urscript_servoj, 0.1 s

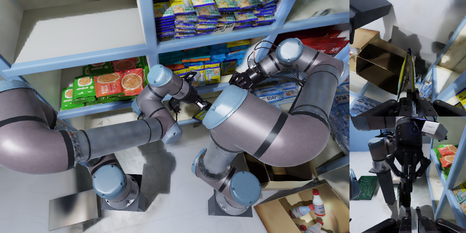R joints 56 -90 104 -59 -62 29, 384 -200 599, -25 73 -64, 96 29 -4, 11. L joints 36 -100 132 -160 -104 -2, 346 -109 565, 15 -62 -77, 84 49 -23, 7. Camera -155 -2 1346, 48 3 -87, 5 -100 0
servoj([0.9735, -1.5688, 1.8098, -1.0383, -1.0816, 0.5043]) # right
rq_move(224) # right
servoj([0.6289, -1.7368, 2.3124, -2.7868, -1.8089, -0.0418]) # left
rq_move(235) # left

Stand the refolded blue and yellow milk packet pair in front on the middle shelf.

servoj([0.9743, -1.5604, 1.7966, -1.0309, -1.0810, 0.5042]) # right
rq_move(223) # right
servoj([0.6234, -1.7439, 2.3274, -2.7963, -1.8045, -0.0496]) # left
rq_move(255) # left
